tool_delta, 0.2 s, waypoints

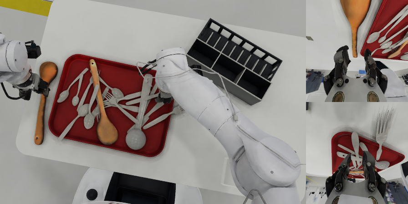R 32 950 194, -7 100 -2, 19 0 -98, 34. L -375 920 187, 0 98 -17, 100 0 -2, 44. Camera 998, 0 99 17, 100 0 0

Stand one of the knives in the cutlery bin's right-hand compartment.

R511498516500508497499 L501500500500500501501
